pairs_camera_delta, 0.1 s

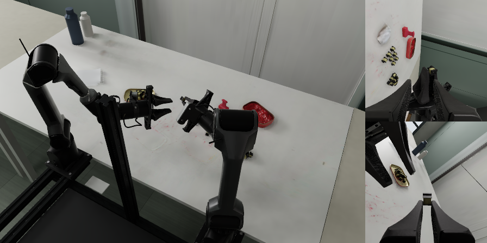R 16 -71 1113, -51 -53 68, 51 -82 -25, 12. L -54 -57 1102, 91 -13 40, 10 -85 -51, 33. Camera 925, 0 -69 -72

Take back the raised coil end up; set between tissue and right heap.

R: position x=+0 y=-5 z=-6 rotation rx=-12.4 ry=-16.8 rz=+20.8 grip=-7 | L: position x=-2 y=+1 z=-1 rotation rx=-0.2 ry=-0.2 rz=-0.1 grip=+1
